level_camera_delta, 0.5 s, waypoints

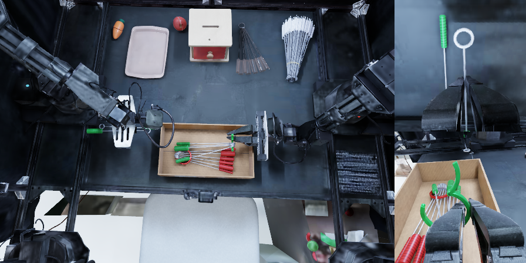R 98 734 173, -100 9 4, 4 2 100, 3. L -217 747 196, 0 100 1, 1 1 -100, 1. Camera 831, -1 97 25, 100 1 0

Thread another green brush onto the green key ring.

R500500500500500500497 L635441458499493480499
